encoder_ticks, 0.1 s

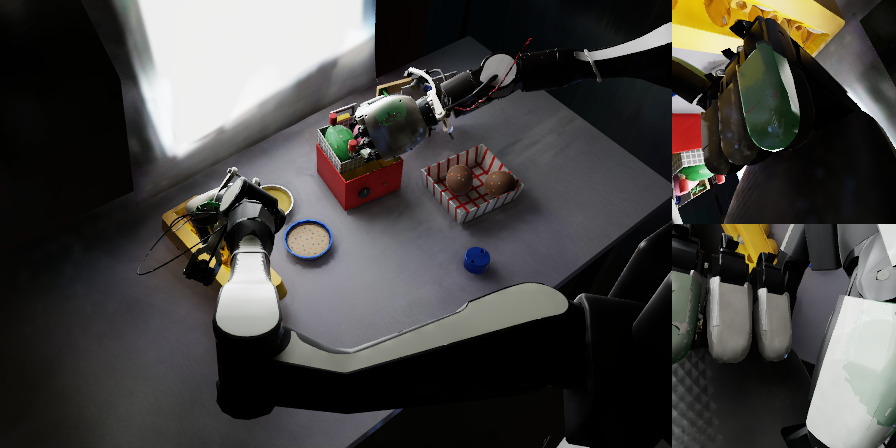R joints -11 -70 64 -129 22 3, 500 -10 166, 29 -4 -96, -8 -100 2, 18, tips 37 93 77, 40 49 81, 23 72 13, 39 70 2, 56 70 -11. L joints 22 -47 64 37 30 6, 442 273 108, -20 -51 -84, 95 13 -30, 0, tips 26 -86 71, 23 -59 74, 15 -74 14, 32 -74 2, 48 -75 -9. Camera -154 505 959, 52 -34 -78, -55 -84 0
1924,1248,2774,583,2295,2079,18,37,93,77,40,49,81,23,72,13,39,70,2,56,70,-11,2297,1508,2778,2466,2388,2111,0,26,-86,71,23,-59,74,15,-74,14,32,-74,2,48,-75,-9

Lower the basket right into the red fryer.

1925,1247,2774,580,2295,2081,0,37,93,77,40,48,81,23,72,13,39,70,1,56,70,-11,2291,1510,2779,2460,2393,2116,0,26,-86,71,23,-59,74,15,-74,14,32,-74,2,48,-75,-9
